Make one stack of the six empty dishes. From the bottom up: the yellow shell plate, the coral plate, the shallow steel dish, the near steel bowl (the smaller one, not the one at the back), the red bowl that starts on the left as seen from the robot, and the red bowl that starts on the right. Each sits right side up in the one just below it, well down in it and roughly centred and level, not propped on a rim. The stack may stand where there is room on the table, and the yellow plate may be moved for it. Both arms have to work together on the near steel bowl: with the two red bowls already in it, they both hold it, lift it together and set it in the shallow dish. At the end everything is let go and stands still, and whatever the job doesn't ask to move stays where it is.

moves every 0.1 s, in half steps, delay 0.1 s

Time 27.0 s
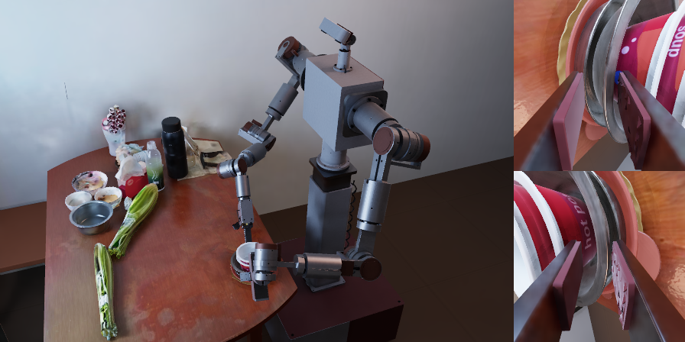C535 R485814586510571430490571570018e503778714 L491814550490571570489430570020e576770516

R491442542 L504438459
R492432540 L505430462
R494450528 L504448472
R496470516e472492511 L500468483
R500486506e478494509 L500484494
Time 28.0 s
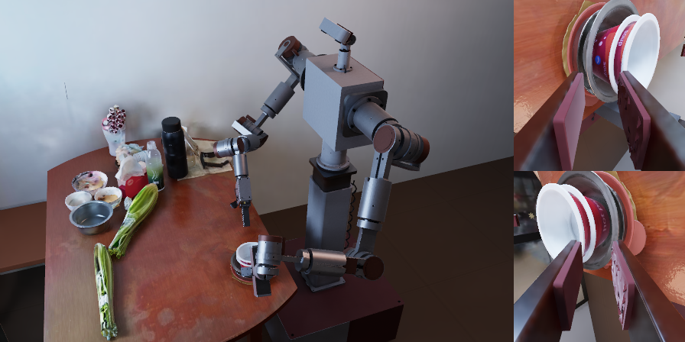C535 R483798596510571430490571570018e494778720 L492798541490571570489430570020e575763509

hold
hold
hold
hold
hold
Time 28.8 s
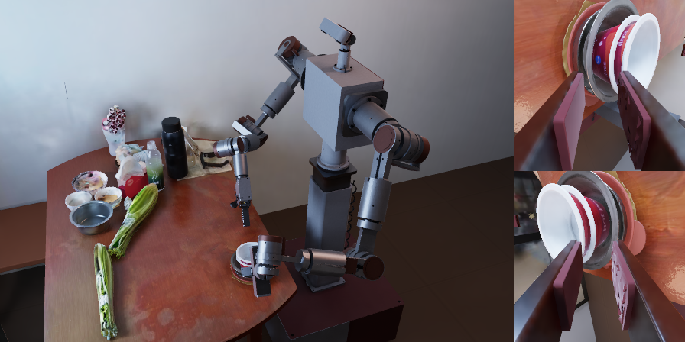C535 R483798596510571430490571570018e494778720 L492798541490571570489430570020e575763509

done
